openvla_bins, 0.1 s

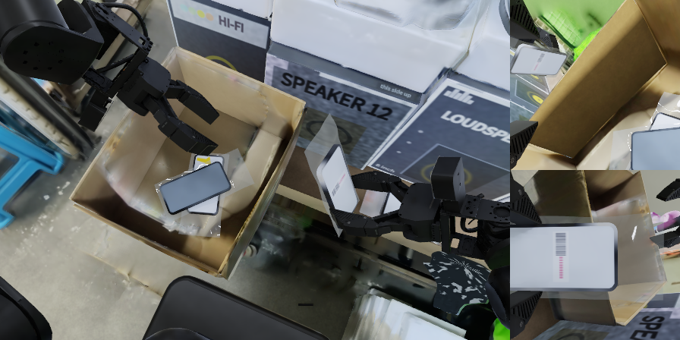R 164 52 673, -75 -12 65, 54 -68 50, 78. L -67 -60 627, 73 51 46, -6 -63 78, 94. Camera 913, 0 -34 -94

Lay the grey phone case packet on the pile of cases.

137 133 133 127 135 121 146 125 129 133 131 118 130 223
